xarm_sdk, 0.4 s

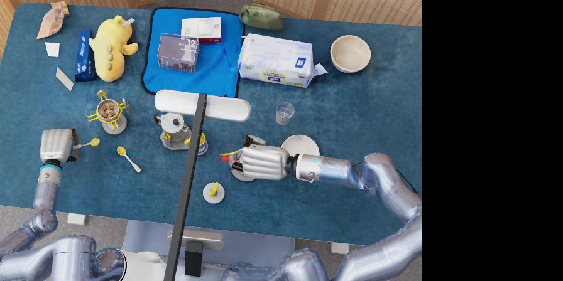R 318 -116 273, 36 7 -93, -21 98 0, 101, tips -21 69 139, -27 162 136, -27 82 75, -44 82 67, -61 88 57. L 354 391 49, 27 -63 -73, 96 23 16, 12, tips 28 97 107, 58 116 132, 54 83 87, 90 89 99, 80 91 59. Camera -82 -48 1505, 32 3 -95, 11 -99 0
right.set_servo_cartesian([318.4, -116.4, 272.7, -179.7, 21.5, -167.9])
right.set_gripper_position(810)
right.move_thumb(-21.4, 68.8, 138.7)
right.move_index(-26.9, 162.1, 136.4)
right.move_middle(-27.0, 81.7, 74.6)
right.move_ring(-44.1, 82.4, 67.5)
right.move_little(-60.5, 87.9, 56.7)
left.set_servo_cartesian([354.0, 391.2, 49.1, 167.3, 41.6, 94.9])
left.set_gripper_position(99)
left.move_thumb(28.1, 97.1, 107.2)
left.move_index(58.3, 116.3, 131.6)
left.move_middle(54.2, 82.8, 86.8)
left.move_ring(90.1, 89.1, 99.4)
left.move_little(80.3, 90.8, 58.9)

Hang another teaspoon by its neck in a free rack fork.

right.set_servo_cartesian([318.4, -116.4, 272.8, -179.7, 21.5, -168.0])
right.set_gripper_position(836)
right.move_thumb(-21.4, 69.2, 138.5)
right.move_index(-27.0, 161.7, 136.5)
left.set_servo_cartesian([370.3, 399.0, 53.6, 167.2, 57.9, 98.0])
left.set_gripper_position(0)
left.move_thumb(28.3, 97.1, 107.4)
left.move_middle(54.2, 82.8, 86.7)
